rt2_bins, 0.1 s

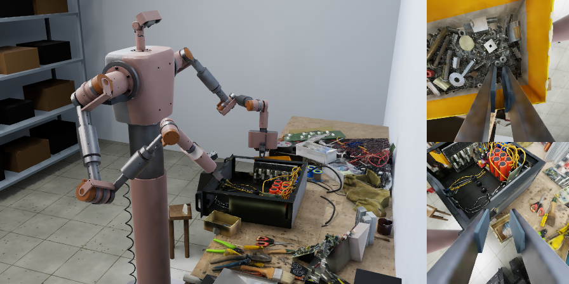R 453 -294 211, 44 47 -77, 73 -68 0, 27. L 485 301 36, 2 -10 -99, -99 -17 0, 7. Camera 941 -1678 879, -32 88 -34, 94 34 0

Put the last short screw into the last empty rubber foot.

0 128 128 128 128 128 128 169 128 128 127 128 128 128 230
